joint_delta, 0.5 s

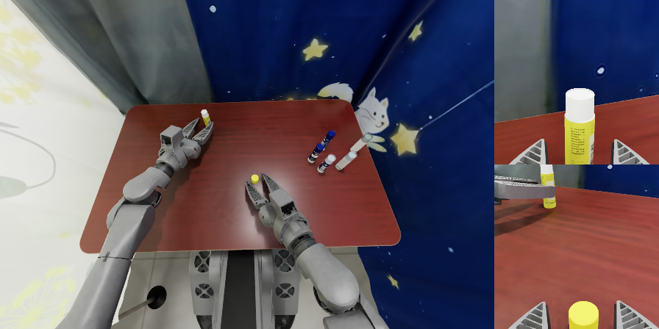R joints -104 -7 -10 -125 -7 -27 15, 323 -56 30, 80 38 -47, 43 -90 0, 51. L joints 68 5 2 -77 0 3 -19, 558 139 43, 91 -33 -26, -34 -94 0, 50. Base. Camera 128 -35 563, 43 2 -90, -1 -100 -2

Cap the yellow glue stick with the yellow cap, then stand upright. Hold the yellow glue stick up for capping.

R519505495520498500498501 L476496504533502491503501 B500500500
